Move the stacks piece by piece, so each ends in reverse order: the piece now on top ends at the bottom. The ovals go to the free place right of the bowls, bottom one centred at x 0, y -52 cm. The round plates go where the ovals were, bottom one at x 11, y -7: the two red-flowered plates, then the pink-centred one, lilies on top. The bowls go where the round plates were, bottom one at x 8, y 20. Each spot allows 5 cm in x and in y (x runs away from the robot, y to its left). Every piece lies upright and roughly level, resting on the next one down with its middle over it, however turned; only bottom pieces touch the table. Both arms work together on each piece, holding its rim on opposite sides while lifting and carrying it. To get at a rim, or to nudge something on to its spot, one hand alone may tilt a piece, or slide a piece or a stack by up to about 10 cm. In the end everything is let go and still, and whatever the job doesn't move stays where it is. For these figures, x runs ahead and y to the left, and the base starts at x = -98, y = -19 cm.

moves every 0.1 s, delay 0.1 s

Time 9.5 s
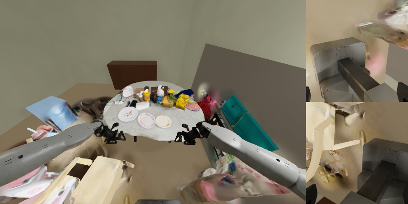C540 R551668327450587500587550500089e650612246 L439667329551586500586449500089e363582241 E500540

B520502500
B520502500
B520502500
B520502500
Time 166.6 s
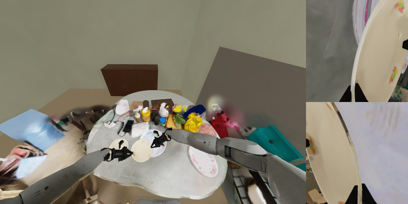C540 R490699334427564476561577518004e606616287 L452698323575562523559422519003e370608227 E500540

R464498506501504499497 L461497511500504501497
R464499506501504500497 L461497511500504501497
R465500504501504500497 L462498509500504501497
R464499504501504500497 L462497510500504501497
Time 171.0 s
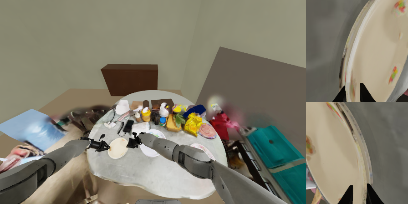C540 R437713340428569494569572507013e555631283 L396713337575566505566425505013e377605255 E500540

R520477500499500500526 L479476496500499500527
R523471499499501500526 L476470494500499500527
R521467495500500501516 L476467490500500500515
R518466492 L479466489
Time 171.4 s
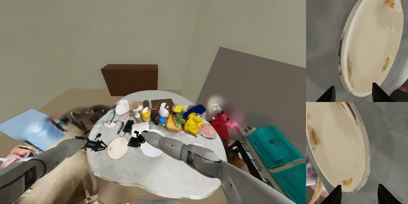C540 R445704340429570494570571507039e566631283 L388704335575566506566425506039e371599251 E500540

R515465490e530505490 L483465489
R513464489e525507487 L484465488
R511470485 L486467489e482469485
R510475483 L486470490e485471486
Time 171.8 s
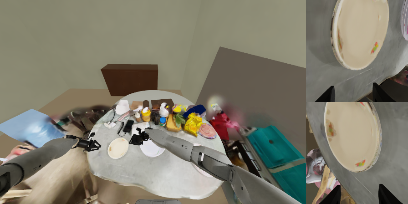C540 R450691336429570495569572507039e577632281 L382691330575565505565424506039e364590245 E500540

R506483492 L490479497
R502491500e502502495 L496489502
R500497501e498503495 L502499499
R498497499 L505501499
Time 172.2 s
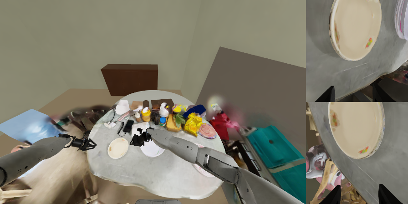C540 R453686336428569495569572506039e582633279 L379686330575566507566425506039e361585243 E500540

R497499495 L503501499
R496498496
R497497499
R498497500
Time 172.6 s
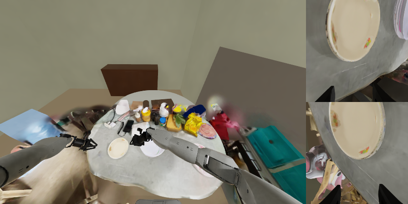C540 R452687334428569494569572507039e581633278 L380686330575566506566425505039e362585243 E500540

R500498500
hold
hold
hold
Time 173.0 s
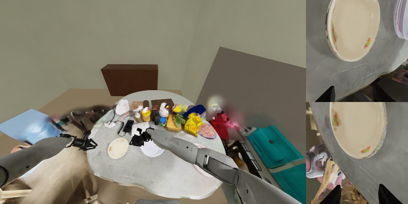C540 R452687334428569494569572507039e581634278 L380686330575566506566425505039e362585243 E500540

hold
hold
hold
hold
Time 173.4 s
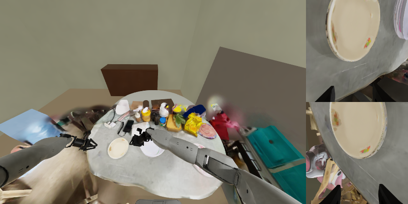C540 R452687334428569494569572507039e581634278 L380686330575566506566425505039e362585243 E500540

hold
hold
hold
hold
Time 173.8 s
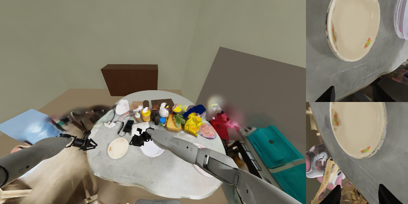C540 R452687334428569494569572507039e581634278 L380686330575566506566425505039e362585243 E500540

done
